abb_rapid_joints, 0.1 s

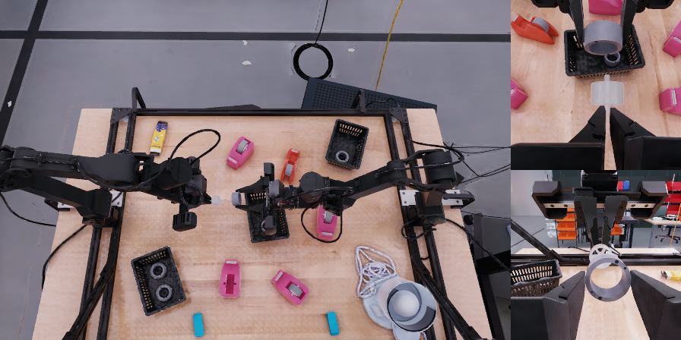R joints 0 112 53 54 0 0, 2 72 175, 0 100 -7, 100 0 1, 34. L joints 0 63 48 -34 0 -1, -1 157 174, 0 -65 -76, -100 0 0, 3. Camera -302 61 1060, 40 -3 -92, -1 -100 3
T_ROB_R: MoveAbsJ [-0.1,112.1,53.4,54.4,-0.3,-0.1], vmax, fine, tool0;
T_ROB_R: g_MoveTo 34.4;
T_ROB_L: MoveAbsJ [0.2,63.4,47.9,-34.2,-0.2,-0.6], vmax, fine, tool0;
T_ROB_L: g_MoveTo 3.3;

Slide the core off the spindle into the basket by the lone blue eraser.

T_ROB_R: MoveAbsJ [-0.4,107.3,55.1,38.8,-0.4,-1.8], vmax, fine, tool0;
T_ROB_R: g_MoveTo 0.0;
T_ROB_L: g_MoveTo 0.0;
